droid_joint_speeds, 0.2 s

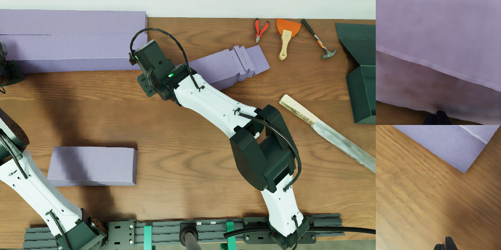R joints 41 129 102 -25 6 3, 458 108 96, 50 31 -81, 57 -82 4, 0. L joints 33 143 112 -26 12 15, 512 569 25, 54 15 -83, 29 -96 1, 0. Camera 64 30 785, 32 -4 -95, -3 -100 4

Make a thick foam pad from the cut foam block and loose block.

[-0.16, -0.30, -0.13, -0.50, -0.13, -0.17, 1.00, 0.00, 0.00, 0.00, 0.00, 0.00, 0.00, 1.00]
